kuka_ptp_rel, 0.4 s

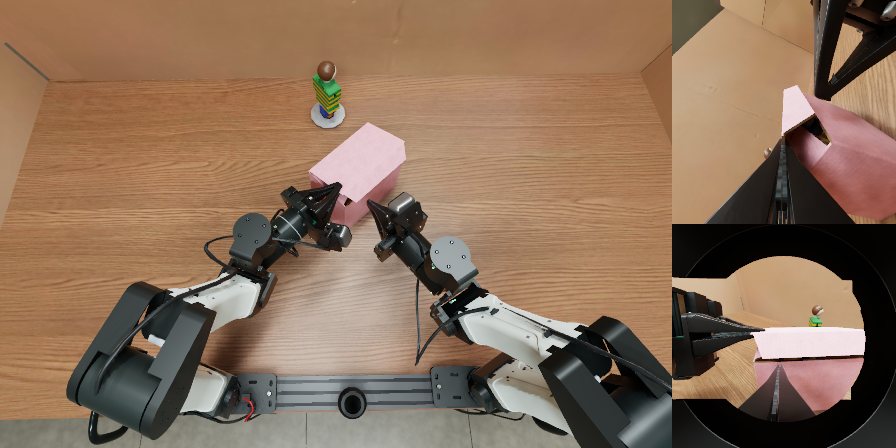R joints 31 83 17 60 -6 0, 319 -41 162, 80 59 -9, 60 -80 1, 0. L joints -22 95 25 69 25 69, 349 25 180, 67 -74 0, -27 -24 -93, 3. Camera 55 32 784, 35 -1 -94, -3 -100 0

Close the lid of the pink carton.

R: PTP_REL {A1 0.07, A2 0.09, A3 0.01, A4 0.11, A5 0.15, A6 0.10}
L: GRIP(0.0)
